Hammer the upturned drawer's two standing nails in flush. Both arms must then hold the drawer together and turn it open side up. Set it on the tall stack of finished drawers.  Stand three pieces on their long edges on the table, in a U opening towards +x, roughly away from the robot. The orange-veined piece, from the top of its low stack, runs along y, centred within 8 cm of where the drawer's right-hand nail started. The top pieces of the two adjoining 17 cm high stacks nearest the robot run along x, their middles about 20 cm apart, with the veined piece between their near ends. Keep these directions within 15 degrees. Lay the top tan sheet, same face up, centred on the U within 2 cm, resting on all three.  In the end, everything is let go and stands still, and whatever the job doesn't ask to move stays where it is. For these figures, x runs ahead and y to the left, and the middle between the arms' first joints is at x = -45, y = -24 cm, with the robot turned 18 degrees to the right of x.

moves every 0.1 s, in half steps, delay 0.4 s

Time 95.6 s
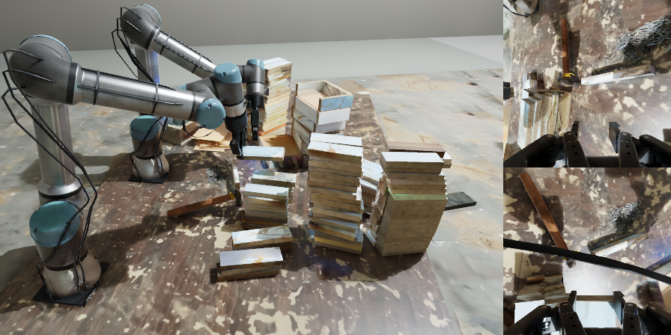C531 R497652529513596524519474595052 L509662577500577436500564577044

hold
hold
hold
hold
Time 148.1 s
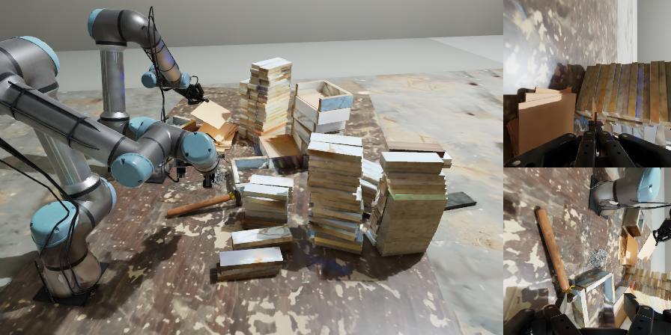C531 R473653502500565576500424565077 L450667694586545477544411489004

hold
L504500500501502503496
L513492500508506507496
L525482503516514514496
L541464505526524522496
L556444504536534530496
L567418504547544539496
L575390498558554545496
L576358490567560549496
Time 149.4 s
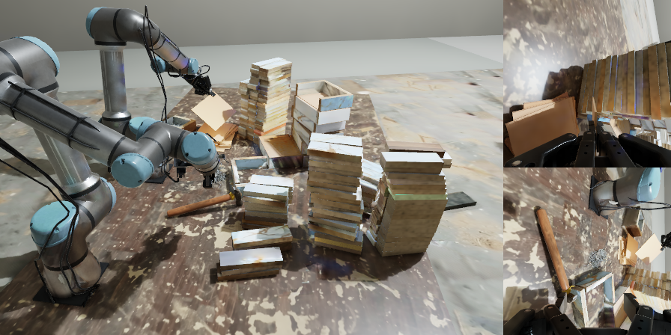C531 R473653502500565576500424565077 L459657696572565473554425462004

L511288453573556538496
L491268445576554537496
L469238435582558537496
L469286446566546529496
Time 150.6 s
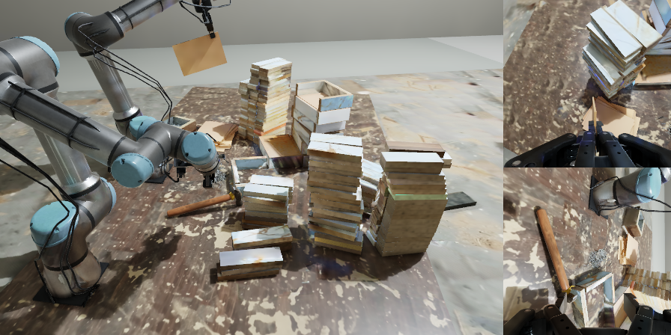C531 R473653502500565576500424565077 L460580680523594523517520403004

L425394478533516508496
L450432486521510506496
L470460493512506502496
L484480496506502502496
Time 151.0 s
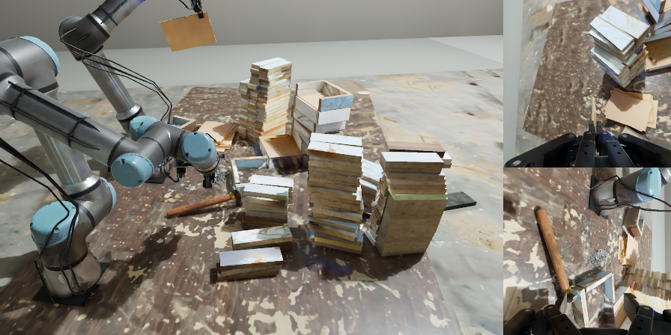C531 R473653502500565576500424565077 L448557675521588543502543410004

L493490497
L496496499
hold
hold
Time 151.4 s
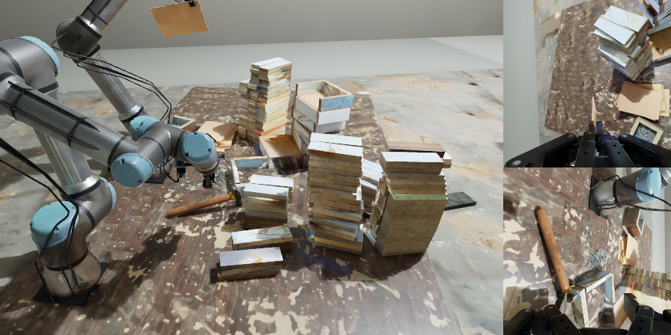C531 R473653502500565576500424565077 L442549673521584549498551414004

hold
L515508499499504502496
L555530491492514510496
L612566476483530522496
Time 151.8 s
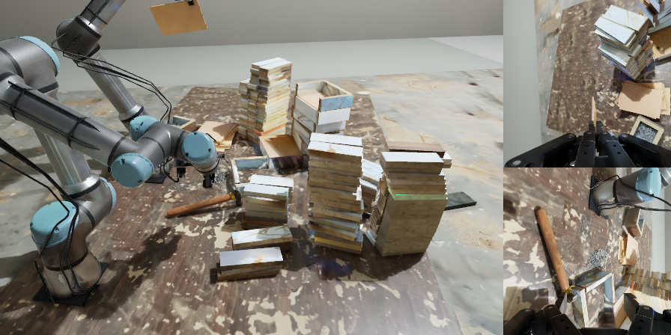C531 R473653502500565576500424565077 L441548673521584550498551414004

L680610452470548536496
L740658417460564551496
L703634424464554544496
L732670388456566554496
L668628409468548541496
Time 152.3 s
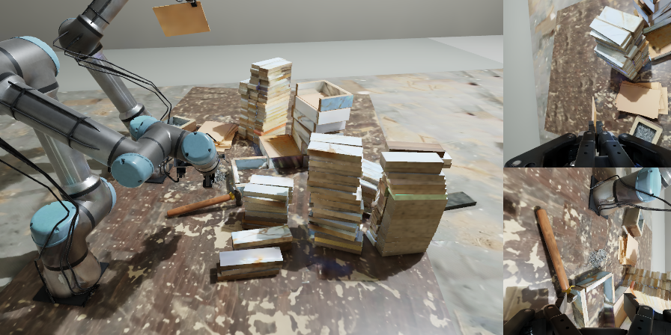C531 R473653502500565576500424565077 L447551672520586546491549413004

L700670364457562552496
L650632390468548539496
L679678334456562554496
L635640367468548541496
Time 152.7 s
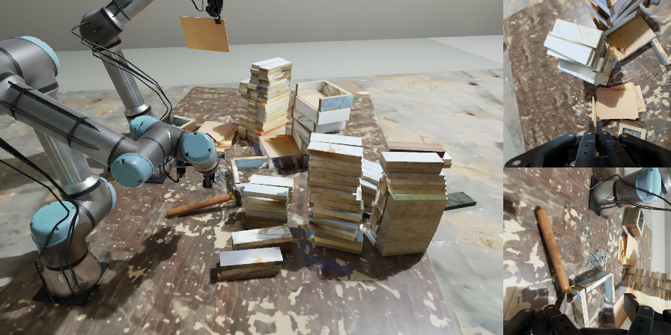C531 R473653502500565576500424565077 L476571661510596526458527413004

L656686306456560556496
L615644347466546545496
L627688287457556559496
L590646333466542545496
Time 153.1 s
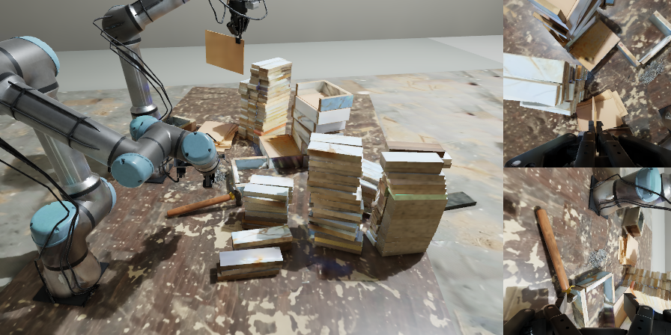C531 R473653502500565576500424565077 L494586648497599512439508421004

L592684278459552559496
L564642328468538546496
L559676279461546558496
L540636329471534545496
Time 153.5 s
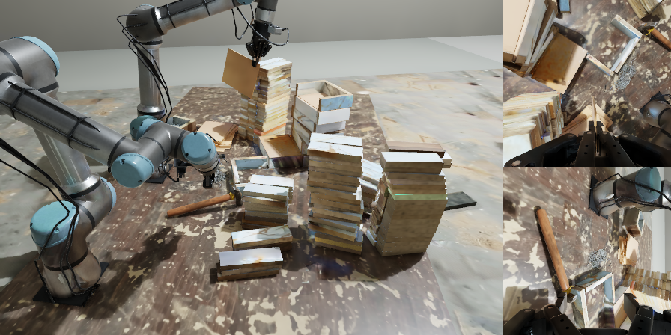C531 R473653502500565576500424565077 L512608624475597497423478440004

L530664287464538555496
L518626338473528543496
L508648307470532551496
L494660293469532555496
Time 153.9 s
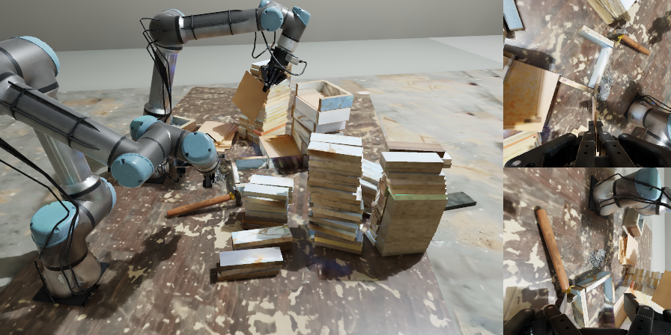C531 R473653502500565576500424565077 L520625604456589491421457457004

L492628333475524544496
L481630333477522545496
L477614355481518540496
L478592381486514533496
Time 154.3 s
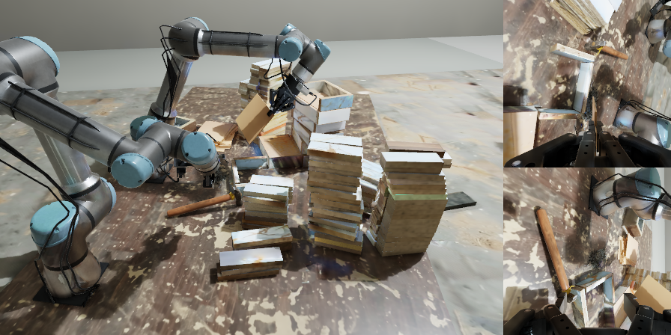C531 R473653502500565576500424565077 L522642581438577488427437474004

L482566416489510524496
L489540449493506514496
L493524472497502507496
L497512486
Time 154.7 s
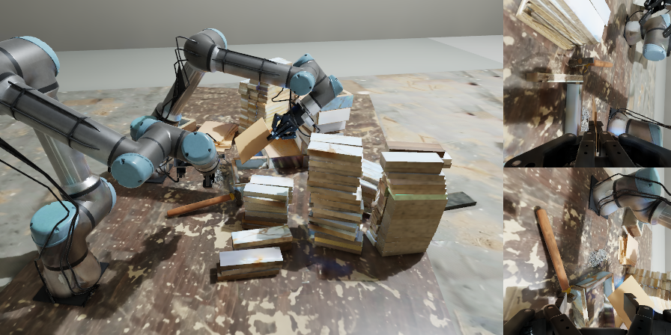C531 R473653502500565576500424565077 L521657561423563488438422488004

L498508493
L499506497
L500504500
hold
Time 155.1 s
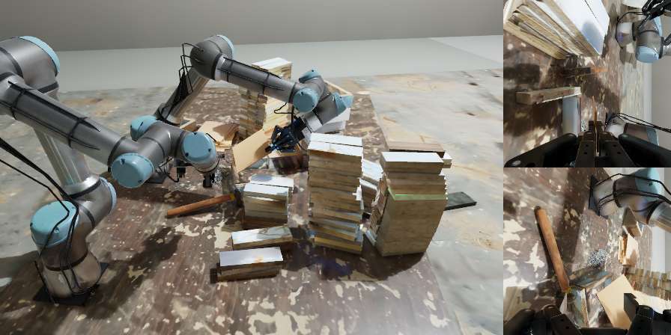C531 R473653502500565576500424565077 L519663553418556489444417493004

hold
hold
hold
hold
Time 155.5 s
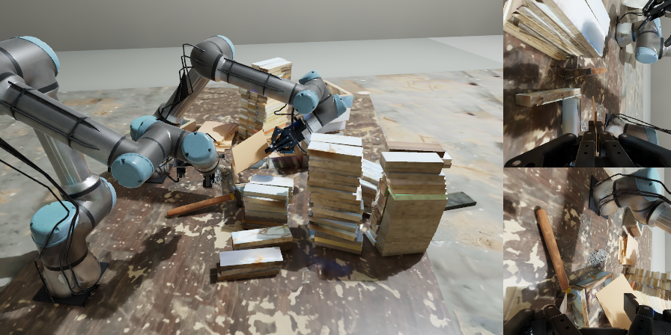C531 R473653502500565576500424565077 L519664552418556489445417493004

L502506501
L501514498
L501526496501502498496
L501534496
L501538496501504498496
L502538494
L501532496
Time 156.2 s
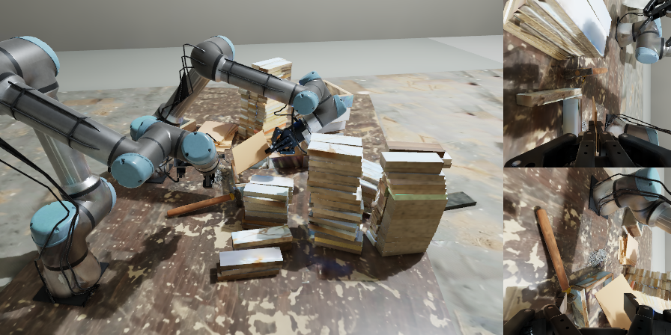C531 R473653502500565576500424565077 L519665552418556488445417493004

L501526496
L501520498
L499514497
L499510497
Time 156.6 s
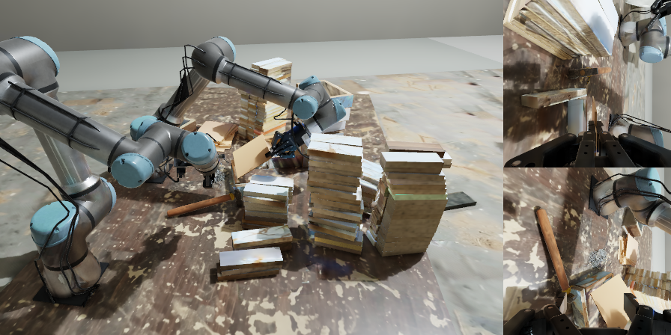C531 R473653502500565576500424565077 L519669552418557489444418493004

L499506497
L501510498501502498528
L504516500501502498528
L508526501500502500528
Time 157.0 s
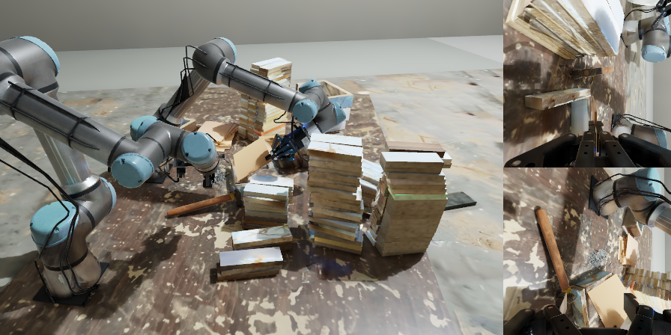C531 R473653502500565576500424565077 L520672552418557490444418493004

L510532502500500500528
L513536500500500500522
L516538502500500500508
L516540502
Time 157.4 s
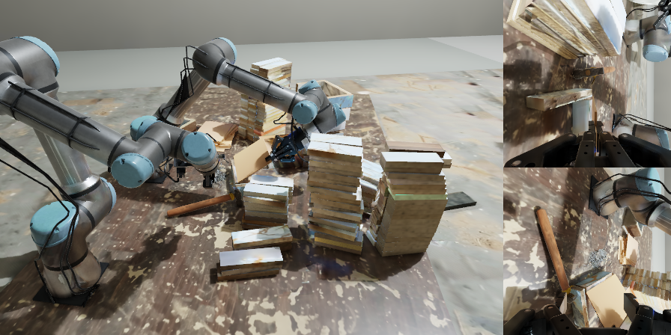C531 R473653502500565576500424565077 L520673552418557490443418493009

L516540502
L515542501
L515542501
L512542502
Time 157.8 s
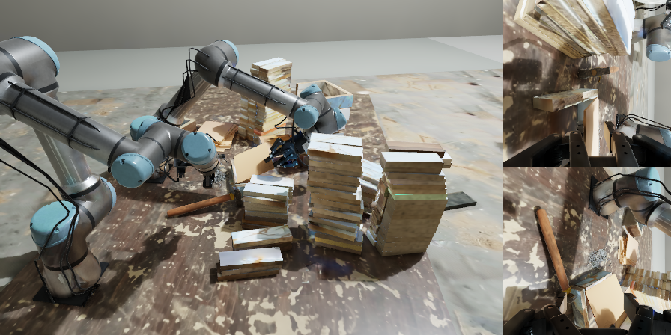C531 R473653502500565576500424565077 L521677552418557490444418493032

L510542502
L508540501
L508538501
L504536501
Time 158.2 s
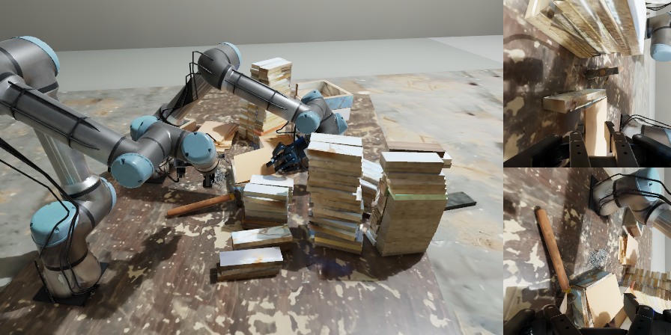C531 R473653502500565576500424565077 L522682552418557490444418493032

L504534501
L502532501
L502530501
L502526501
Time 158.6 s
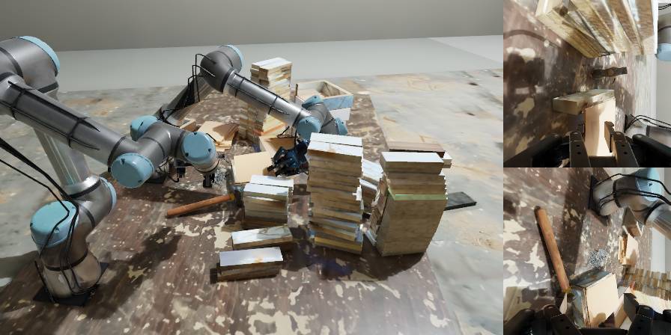C531 R473653502500565576500424565077 L524687552418557490444418493032

L501522503
L506510502
L512502502
L520492503
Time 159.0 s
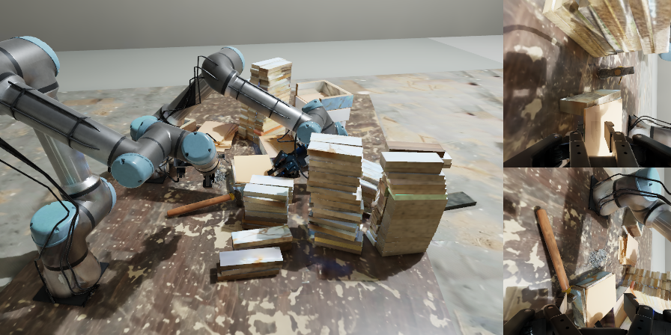C531 R473653502500565576500424565077 L524691552418557490444418493032

L528482504
L530476505
L533472504
L528468504
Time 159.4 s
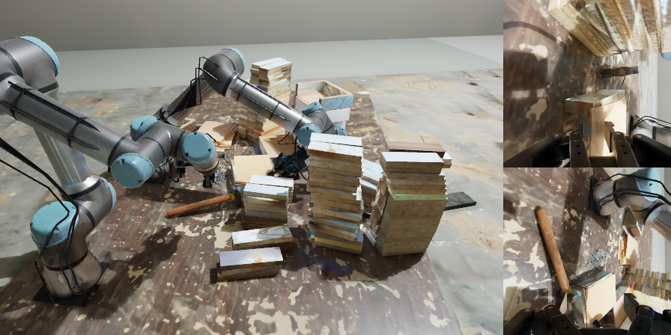C531 R473653502500565576500424565077 L525693552418557490444418493032

L525464503
L520462503
L516458502
L514458503
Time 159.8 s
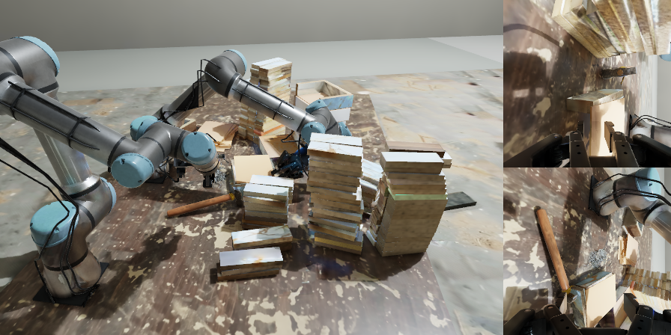C531 R473653502500565576500424565077 L528690553418557490444418493032

L512456502
L512456502
L512456502
L510458502
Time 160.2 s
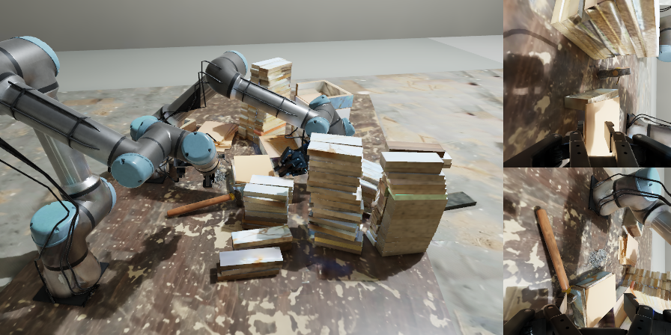C531 R473653502500565576500424565077 L530686553418557490444418493032

L510462502
L507470503
L506480502
L504486501
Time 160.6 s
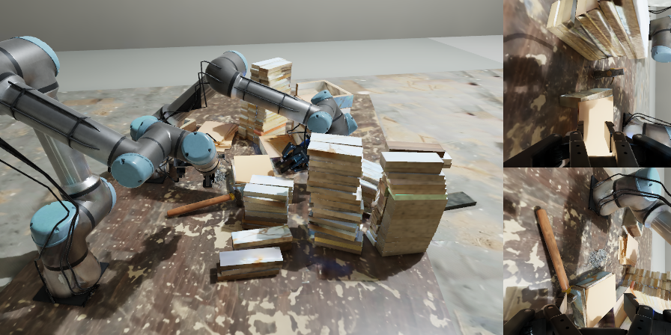C531 R473653502500565576500424565077 L532682553418557490444418493032

L502492501
L502494501
L500496500
hold
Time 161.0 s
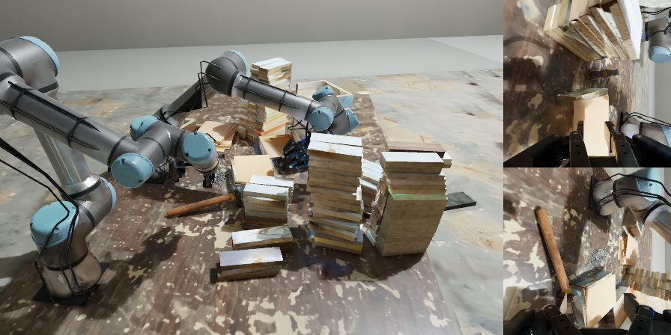C531 R473653502500565576500424565077 L533678553418557490444418493032

hold
hold
hold
hold
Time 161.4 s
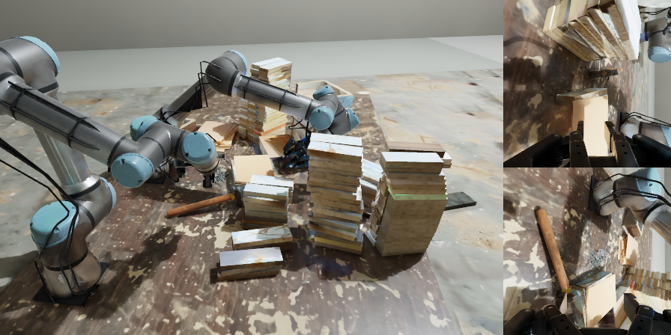C531 R473653502500565576500424565077 L533678553418557490444418493032

hold
hold
hold
hold
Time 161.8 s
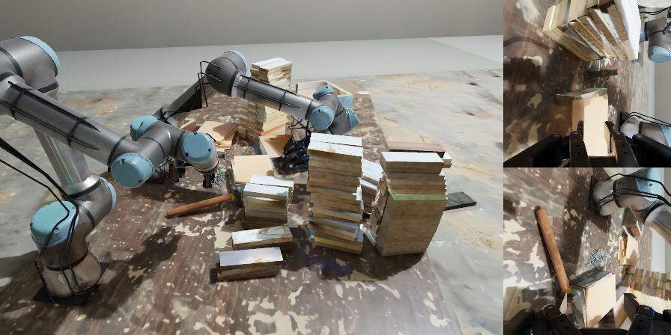C531 R473653502500565576500424565077 L533677553418557490444418493032

hold
hold
hold
hold
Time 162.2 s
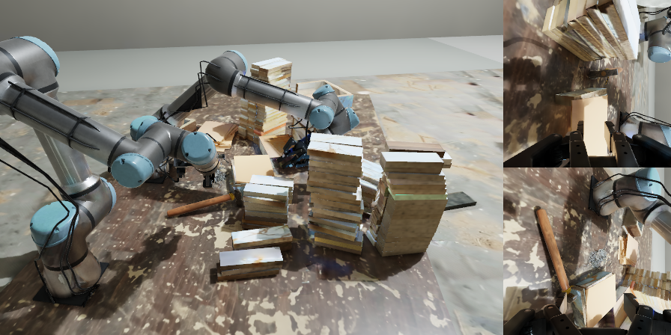C531 R473653502500565576500424565077 L533677553418557490443418493032

done
